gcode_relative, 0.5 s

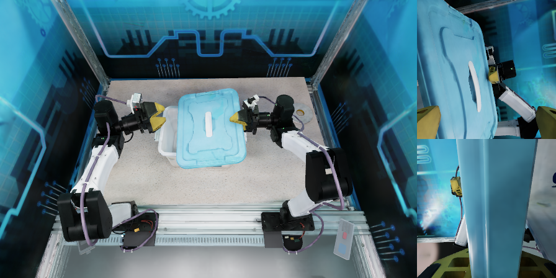R 308 -84 264, -3 100 -1, -3 -1 -100, 13. L 309 169 303, 38 -92 -7, -13 -13 98, 75. Camera -165 2 959, 50 0 -87, 0 -100 0

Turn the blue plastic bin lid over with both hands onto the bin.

T1 G91 G1 X-0.7 Y0.1 Z-0.5 A-0.2 B-0.3 C0.0 S5.9
T2 G91 G1 X-0.7 Y-28.2 Z29.4 A19.6 B-5.4 C6.5 S60.2
